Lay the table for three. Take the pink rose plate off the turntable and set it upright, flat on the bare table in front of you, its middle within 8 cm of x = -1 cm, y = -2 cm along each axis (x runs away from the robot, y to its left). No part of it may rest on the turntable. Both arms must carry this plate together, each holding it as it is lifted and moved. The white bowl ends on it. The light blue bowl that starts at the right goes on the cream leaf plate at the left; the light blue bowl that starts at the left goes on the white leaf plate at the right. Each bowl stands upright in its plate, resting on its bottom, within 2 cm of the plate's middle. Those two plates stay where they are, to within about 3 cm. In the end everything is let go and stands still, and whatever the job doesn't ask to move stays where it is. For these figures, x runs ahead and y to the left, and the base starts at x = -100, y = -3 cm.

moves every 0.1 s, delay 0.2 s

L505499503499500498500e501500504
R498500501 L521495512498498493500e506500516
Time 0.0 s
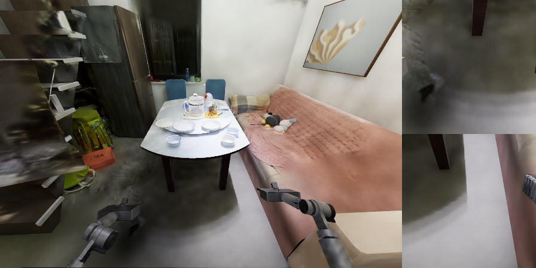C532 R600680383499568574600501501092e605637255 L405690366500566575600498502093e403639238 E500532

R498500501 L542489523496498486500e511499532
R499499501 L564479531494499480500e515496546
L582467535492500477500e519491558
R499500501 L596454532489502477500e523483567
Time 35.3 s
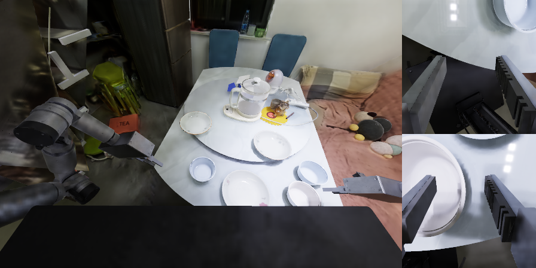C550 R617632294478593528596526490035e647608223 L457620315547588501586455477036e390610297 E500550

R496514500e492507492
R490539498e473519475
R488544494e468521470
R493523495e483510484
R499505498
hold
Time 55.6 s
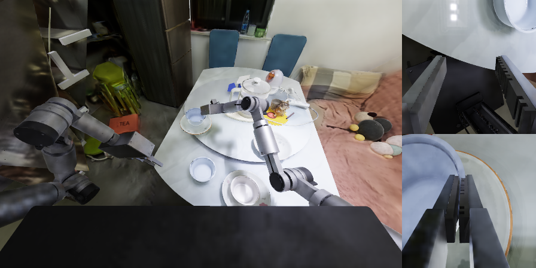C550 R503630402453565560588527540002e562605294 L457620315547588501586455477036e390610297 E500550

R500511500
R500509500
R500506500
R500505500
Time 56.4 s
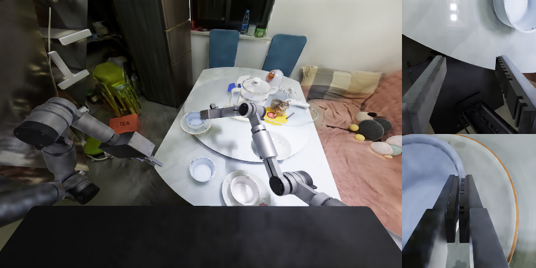C550 R502635402453564560588526540002e562607292 L457620315547588501586455477036e390610297 E500550

R500500500500500500517
hold
hold
hold
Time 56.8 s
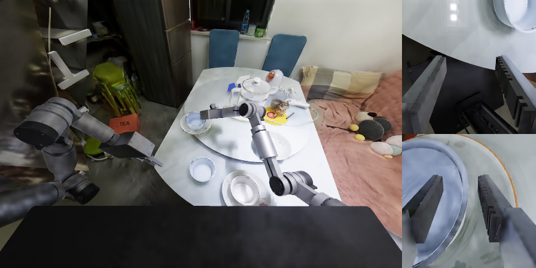C550 R502635402453564560588527540026e562607292 L457620315547588501586455477036e390610297 E500550

hold
R501497500
R502493500
R502490501
R502487502
R502486501500500500510e495494503
R502486501500500500510e494494502
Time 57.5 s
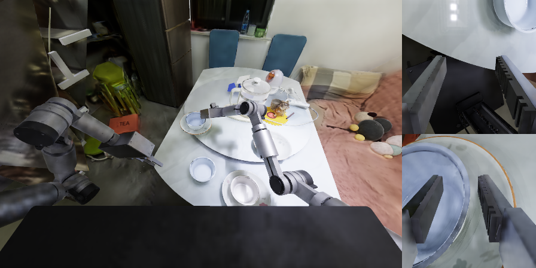C550 R502633402453565560588526540026e562606293 L457620315547588501586455477036e390610297 E500550

R500487500
R500486500
R500492500
R500497501
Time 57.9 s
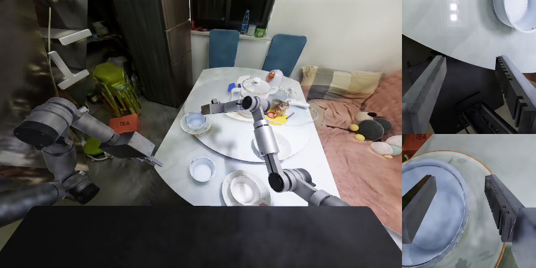C550 R504626402453565560588526540036e561604294 L457620315547588501586455477036e390610297 E500550

hold
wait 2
R500500497499499500500e501500500
R498498488498496499500e506502502
R495497475497491498500e512504503
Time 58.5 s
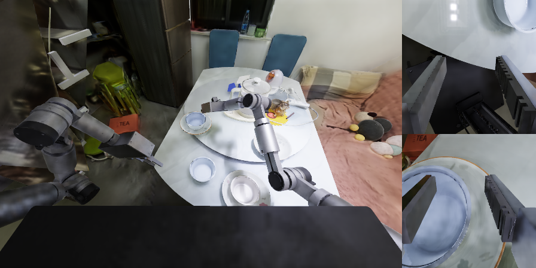C550 R503626402453565560588526540036e562604295 L457620315547588501586455477036e390610297 E500550

R495498463496485498500e517506503
R494500450495481497500e521507503
R495504438494478495500e525508504
R499509429494474493500e526507503
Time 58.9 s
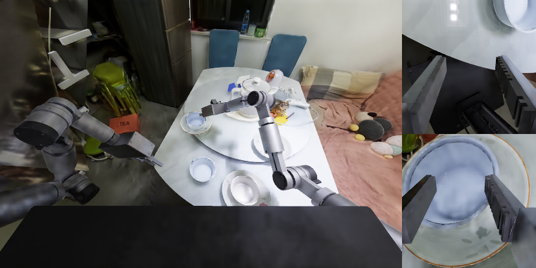C550 R501624389445569548580527553036e566605296 L457620315547588501586455477036e390610297 E500550

R506512425494473491500e526506503
R512514425493475491500e524505502
R515514433494478491500e521505501
R515512448495482493500e516503500
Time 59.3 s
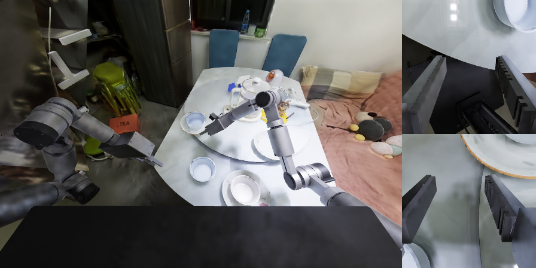C550 R502628355441579515555526579036e577608297 L457620315547588501586455477036e390610297 E500550

R511508469497489496500e510502500
R505503489499496498500e504501500
R501501498
hold
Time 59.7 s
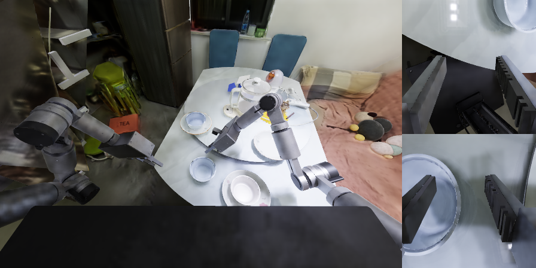C550 R506631340445583501542526587036e583609297 L457620315547588501586455477036e390610297 E500550

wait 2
R498514496e502508492
R495540488e504522478
R495545485e505525474
R498523491e503513486
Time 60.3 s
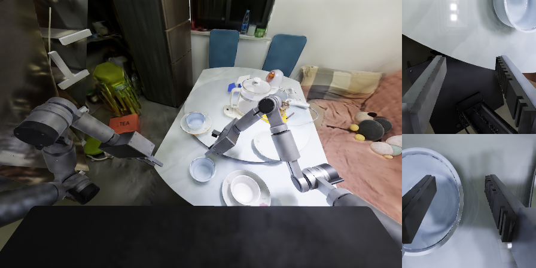C550 R505639338445584501542526587036e583612294 L457620315547588501586455477036e390610297 E500550

R500504498
hold
hold
hold
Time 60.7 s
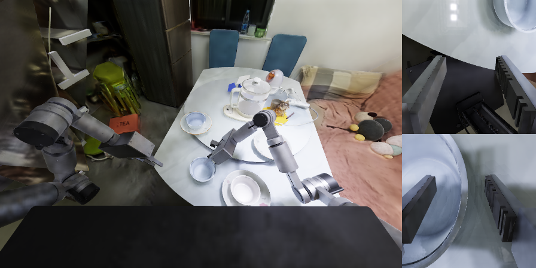C550 R504645335446584500542527587036e584617289 L457620315547588501586455477036e390610297 E500550

R500500500500500500464
R500500500500500500464
R500500500500500500474
R500500500500500500487
hold
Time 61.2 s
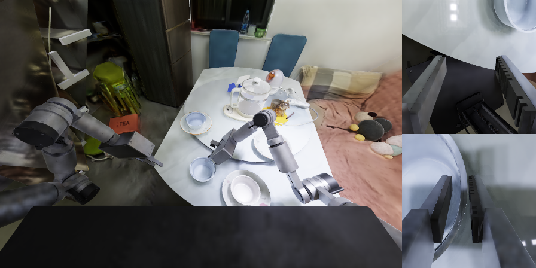C550 R504645335446584500542527587002e584617289 L457620315547588501586455477036e390610297 E500550

hold
hold
R500497500
R500493500
R499489500
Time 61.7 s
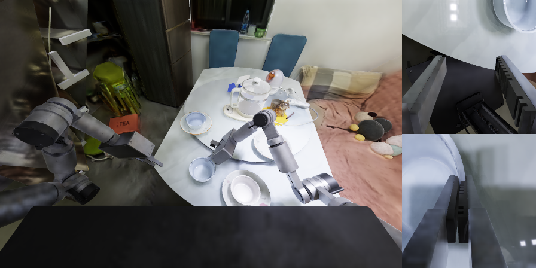C550 R504645335446584501542526587002e584616290 L457620315547588501586455477036e390610297 E500550

R499487500
R500486500
R500486500
R500485500
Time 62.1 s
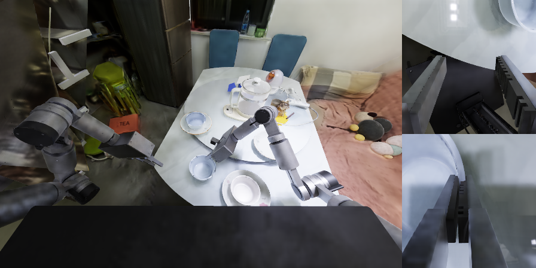C550 R505641336446584501542526587002e583615291 L457620315547588501586455477036e390610297 E500550

R500485500
R500486500
R500486500
R499486500
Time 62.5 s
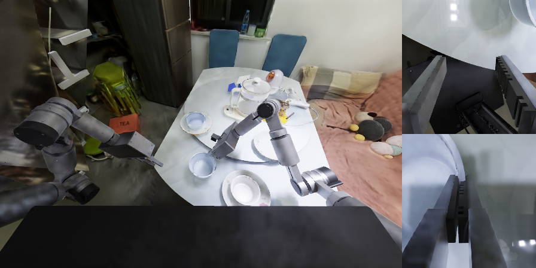C550 R505635336446584501542526587002e582612294 L457620315547588501586455477036e390610297 E500550

R499485501
R500491500
R500498500e495501498
Re495502497
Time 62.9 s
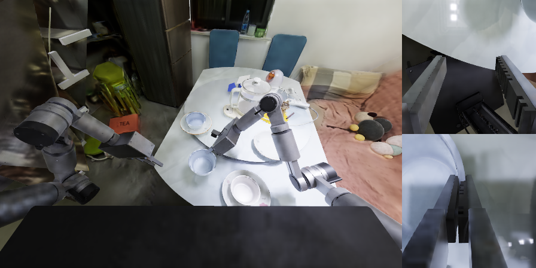C550 R505629336446584501542526587002e581610296 L457620315547588501586455477036e390610297 E500550

hold
hold
hold
hold
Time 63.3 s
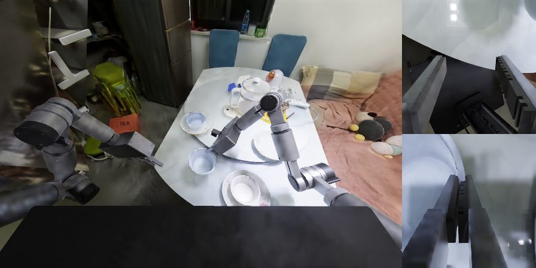C550 R504628336446584501542526587002e581610296 L457620315547588501586455477036e390610297 E500550

hold
R511500508500503500499e506501500
R542499528499510500499e521502501
R582499548498519500499e540502501
R618497556498527500499e556501498
R641492551499530500499e565498494
R649487537500530499499e566495490
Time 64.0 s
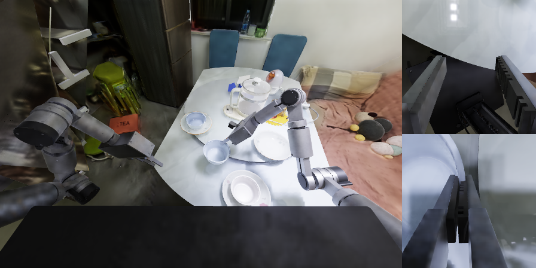C550 R529627350446584511558528576002e592610296 L457620315547588501586455477036e390610297 E500550

R639484520501528499499e560492486
R612483507502522499499e547492486
R569488500501514499499e529494490
R526495499500505500499e511498496
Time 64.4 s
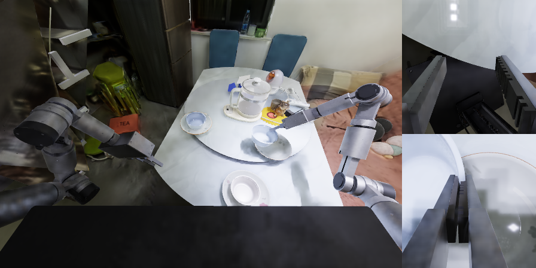C550 R593621363457584534586526543002e617607292 L457620315547588501586455477036e391610297 E500550

R505500500
hold
hold
hold
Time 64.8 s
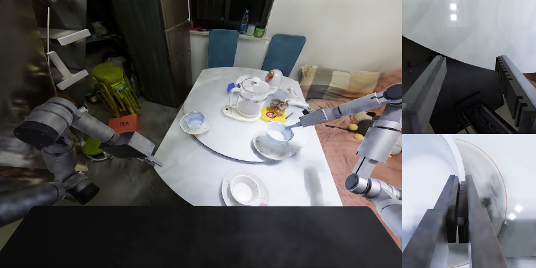C550 R599620362459584536588526540002e622606290 L457620315547588501586455477036e390610297 E500550

R499505499
R498510498
R498513498
R499513499
R500513500
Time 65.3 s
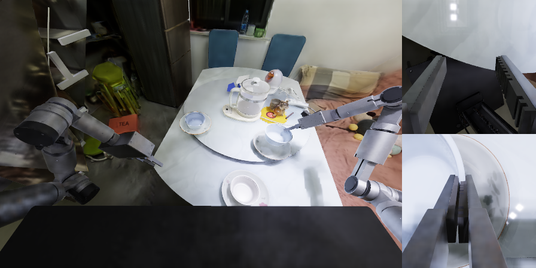C550 R599623362459584535588526540002e622608288 L457620315547588501586455477036e390610297 E500550

R500513500
R500513499
R500513499
R500513500
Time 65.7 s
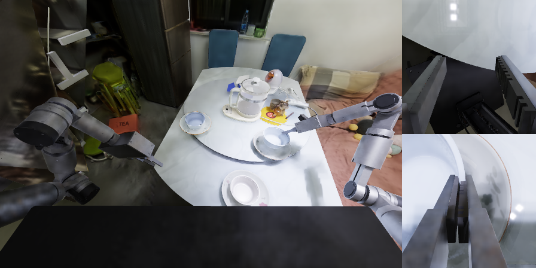C550 R599629362459584535588526540002e622611285 L457620315547588501586455477036e390610297 E500550

R500513500
R500512500
R500510500
R500507500
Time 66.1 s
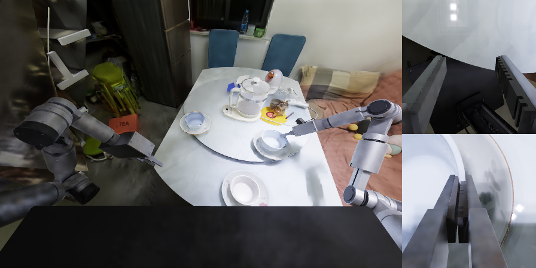C550 R599634362459584535588526540002e621613283 L457620315547588501586455477036e390610297 E500550

R500505500
R500504500
R500503500
R500501500500500500525
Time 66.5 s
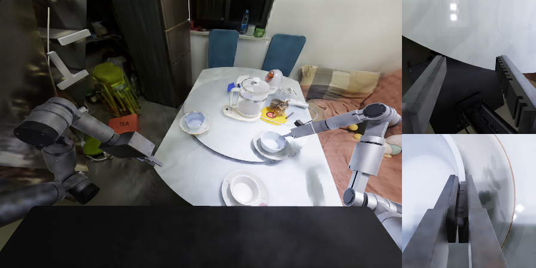C550 R599636362459584535588526540002e621614282 L457620315547588501586455477036e390610297 E500550

R500500500500500500525
R500500500500500500517
hold
hold
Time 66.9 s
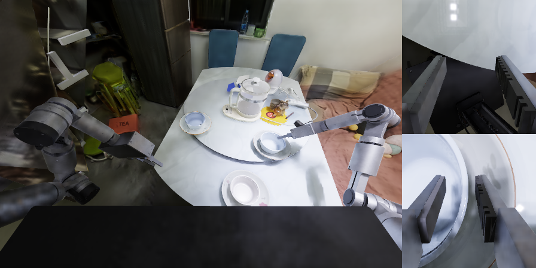C550 R599636362459584535588526540024e621614281 L457620315547588501586455477036e390610297 E500550

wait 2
R501497500
R501493501
R502490501
R503489500
R503488500
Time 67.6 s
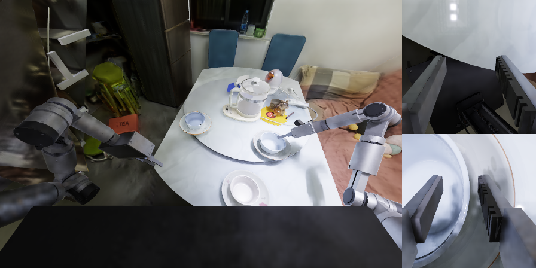C550 R599635362459584535588526540026e621614282 L457620315547588501586455477036e390610297 E500550

R503488500
R503488499
R503488498
R504488498500501500534
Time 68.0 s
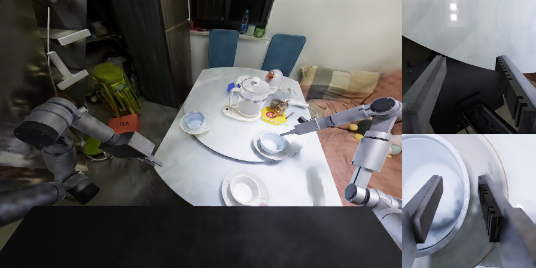C550 R600630362459584535588526540026e622611285 L457620315547588501586455477036e390610297 E500550

R504488498501500500534
R503488498501500500524
R503488497500500500511
R504488497
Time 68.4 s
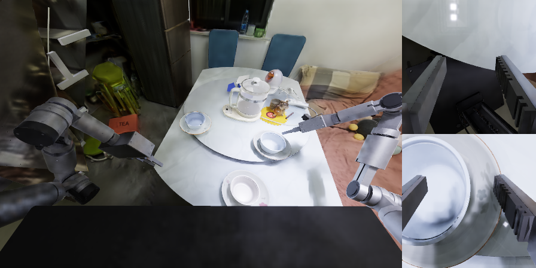C550 R602624361459584536588526540059e624609286 L457620315547588501586455477036e390610297 E500550

R504488497
R503488497
R503488498
R502493499
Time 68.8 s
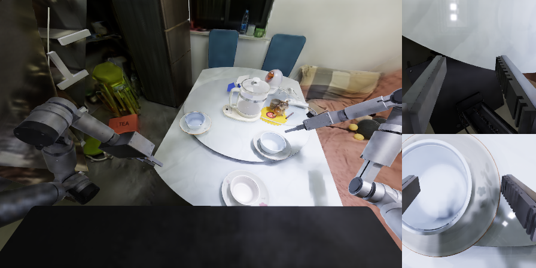C550 R603620359459584536588526540060e625607288 L457620315547588501586455477036e390610297 E500550

hold
hold
hold
hold
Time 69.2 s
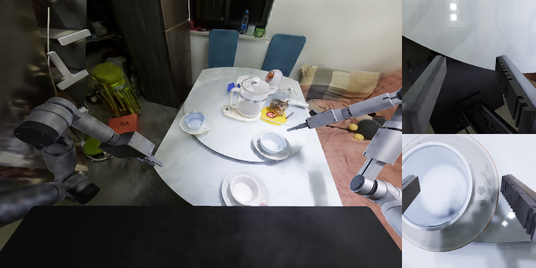C550 R603618359459584536588526540060e625605289 L457620315547588501586455477036e390610297 E500550

hold
hold
hold
hold
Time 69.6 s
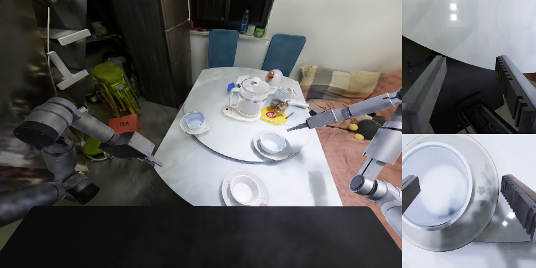C550 R603618359459584536588526540060e625605289 L457620315547588501586455477036e390610297 E500550

hold
hold
hold
hold
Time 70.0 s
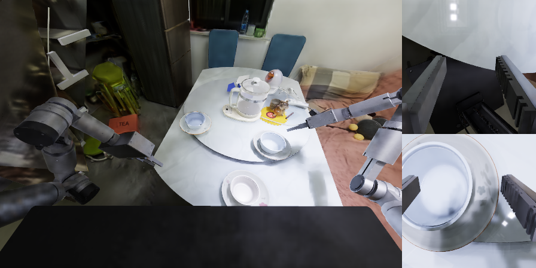C550 R603618359459584536588526540060e625605289 L457620315547588501586455477036e390610297 E500550

hold
hold
hold
hold
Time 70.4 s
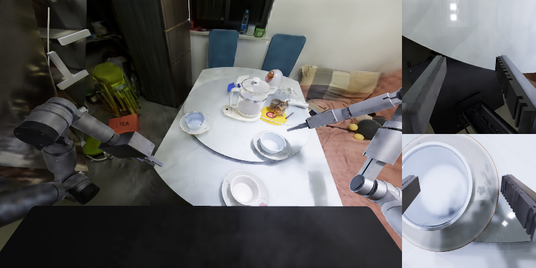C550 R603618359459584536588526540060e625605289 L457620315547588501586455477036e390610297 E500550

done
